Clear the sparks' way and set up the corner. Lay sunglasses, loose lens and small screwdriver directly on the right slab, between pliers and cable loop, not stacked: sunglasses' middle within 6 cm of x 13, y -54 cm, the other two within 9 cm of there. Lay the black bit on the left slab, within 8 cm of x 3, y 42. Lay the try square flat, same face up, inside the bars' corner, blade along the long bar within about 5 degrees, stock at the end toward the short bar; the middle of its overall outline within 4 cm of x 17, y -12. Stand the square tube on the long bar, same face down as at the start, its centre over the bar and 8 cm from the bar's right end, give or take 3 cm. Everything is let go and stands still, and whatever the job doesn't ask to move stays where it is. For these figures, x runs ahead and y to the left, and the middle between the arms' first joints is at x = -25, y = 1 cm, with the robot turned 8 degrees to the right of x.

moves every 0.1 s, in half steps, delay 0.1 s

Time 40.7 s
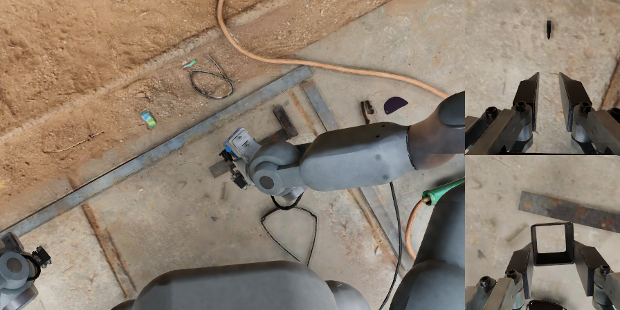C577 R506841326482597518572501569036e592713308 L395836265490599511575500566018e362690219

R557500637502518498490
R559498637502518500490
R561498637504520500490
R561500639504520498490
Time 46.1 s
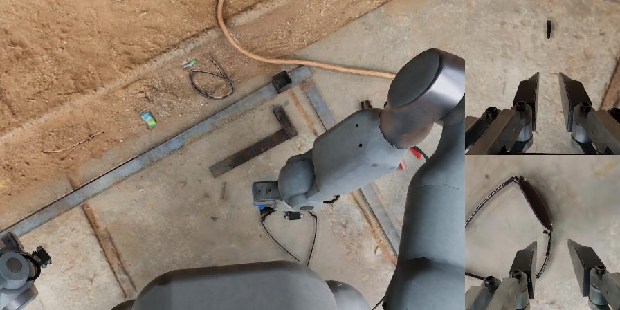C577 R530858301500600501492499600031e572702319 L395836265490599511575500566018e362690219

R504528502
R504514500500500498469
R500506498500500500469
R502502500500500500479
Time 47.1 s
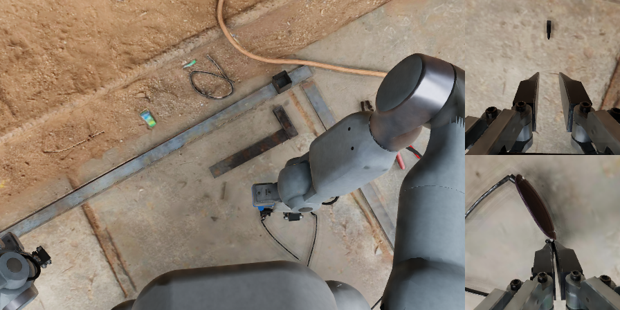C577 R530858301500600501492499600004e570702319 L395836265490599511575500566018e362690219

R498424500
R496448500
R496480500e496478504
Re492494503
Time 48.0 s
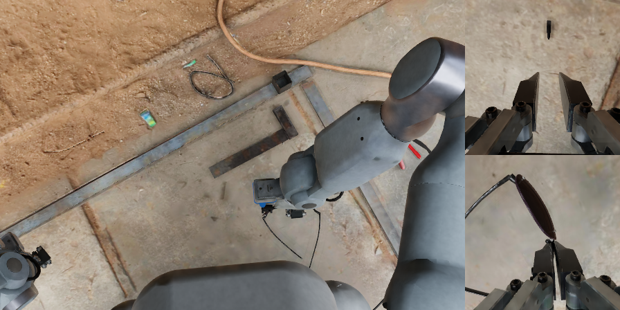C577 R531848302500600500490500600004e573692321 L395836265490599511575500566018e362690219

R590484572500494498497
R607486587500492498497
R620490600502492498497
R620496598502492498497
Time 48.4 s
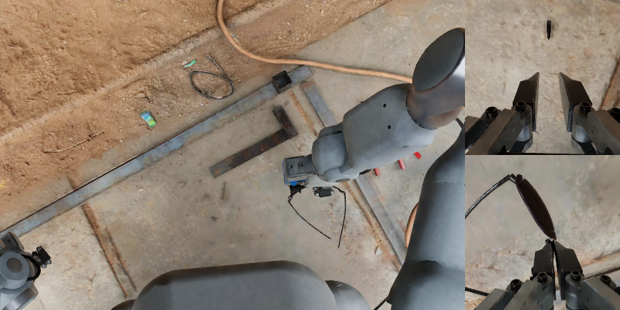C577 R549845316499600499484500599004e579684320 L395836265490599511575500566018e362690219

R623500596502492496497
R620500598502492498497e550496482
R620500598504492498497e552506480
R622500598504494498497
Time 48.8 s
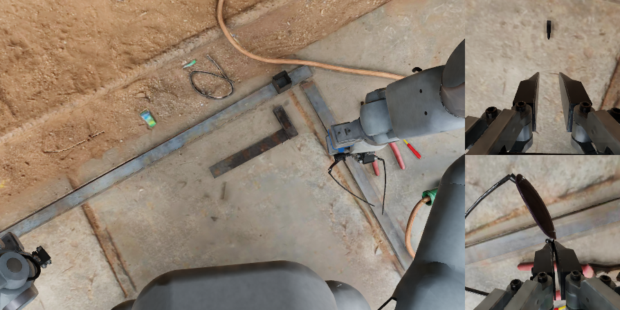C577 R572845334499600500477500597004e586682317 L395836265490599511575500566018e362690219

R619500594502492498497
R625500596502492496497
R625500596502490496497
R625502594502490498497e528562480
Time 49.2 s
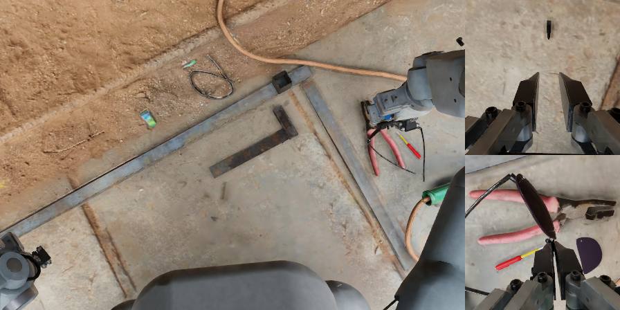C577 R593845351499600500469500595004e591689315 L395836265490599511575500566018e362690219

R608524581502494496497e518588477
R587544567504498496497
R541562535
R521568516
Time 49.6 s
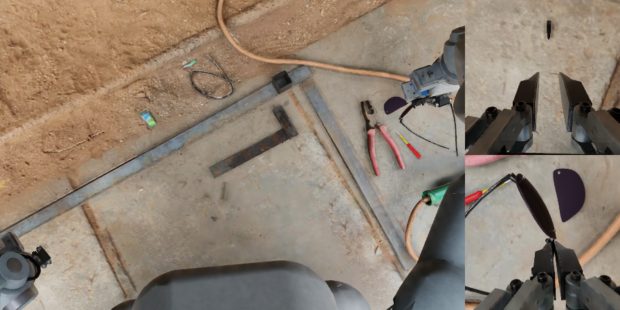C577 R610853364500600501466499594004e591705311 L395836265490599511575500566018e362690219

R504552502
R504534500
R506512504500500500519
R504504502500500500519
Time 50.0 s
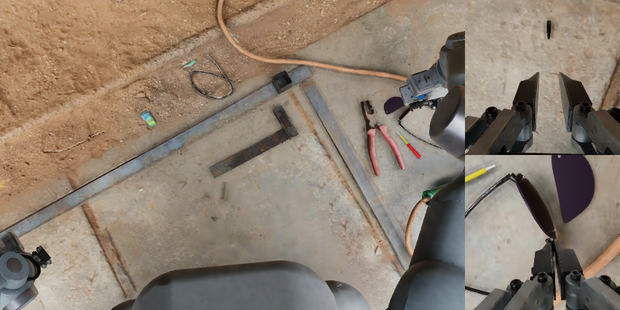C577 R610860364500600500465500594006e588717308 L395836265490599511575500566018e362690219

R502500502500500500516
R502500500500500500505
hold
hold
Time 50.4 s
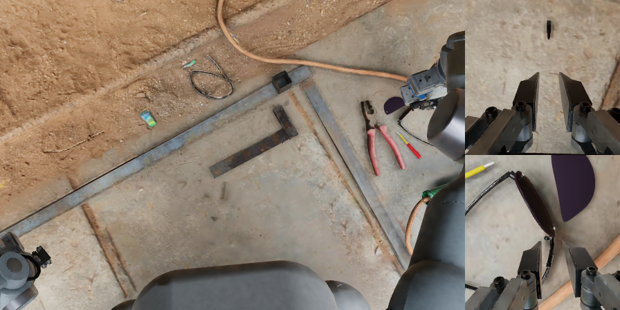C577 R610860364500600501465499594022e589715309 L395836265490599511575500566018e362690219

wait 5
R500474500
R500448500
R502414504
R498398500
R496408500
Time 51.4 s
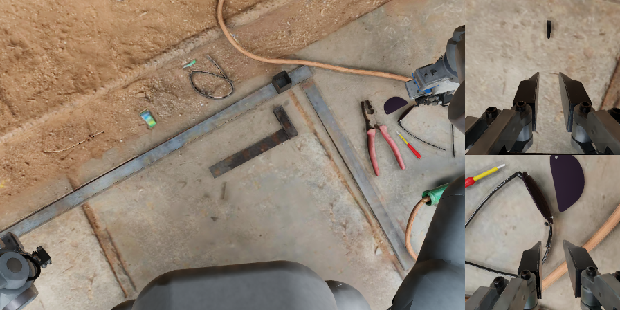C577 R611846364501600501465500594022e593701311 L395836265490599511575500566018e362690219

R494426498e537420493
R497462494e525460490
R494486500
R494500500
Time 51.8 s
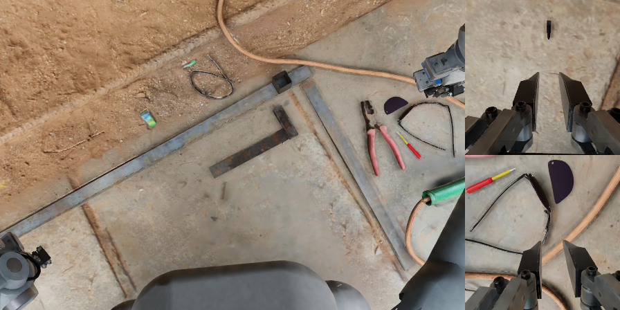C577 R610836364500600501465499594022e598689311 L395836265490599511575500566018e362690219

hold
hold
hold
hold
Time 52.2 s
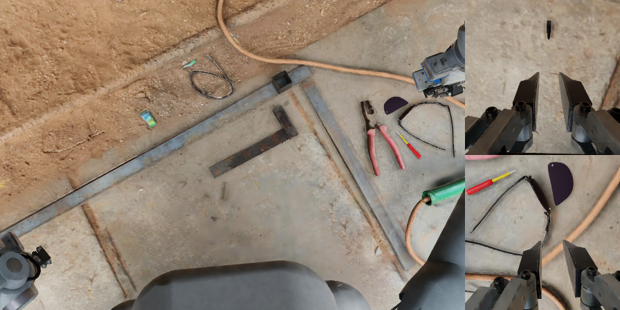C577 R610836364500600501465499594022e598689311 L395836265490599511575500566018e362690219

hold
hold
hold
hold
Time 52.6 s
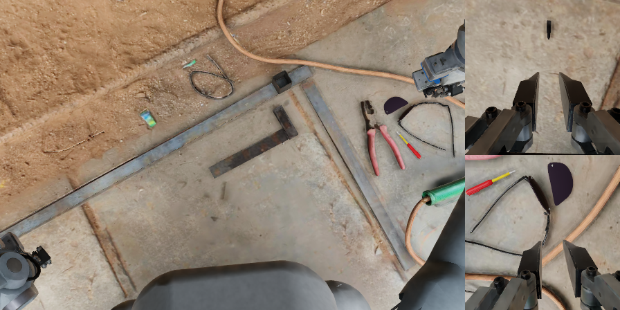C577 R610836364500600501465499594022e598689311 L395836265490599511575500566018e362690219

hold
hold
hold
hold
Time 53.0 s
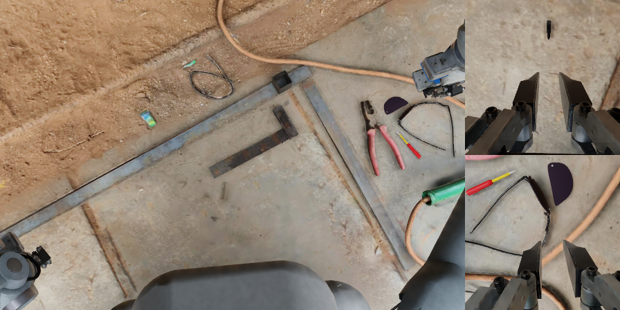C577 R610837364500600501465499594022e598689311 L395836265490599511575500566018e362690219

done
